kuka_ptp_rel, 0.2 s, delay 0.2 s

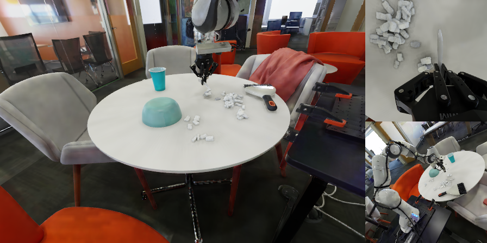R joints 11 42 -10 -107 12 149 27, 630 7 85, 0 -1 -100, 57 82 0, 9. Camera 175 616 347, 60 -59 -54, -73 -68 -6

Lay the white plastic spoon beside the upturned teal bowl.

PTP_REL {A1 0.88, A2 0.87, A3 0.51, A4 1.89, A5 -0.68, A6 -1.02, A7 -0.85}
GRIP(0.0)
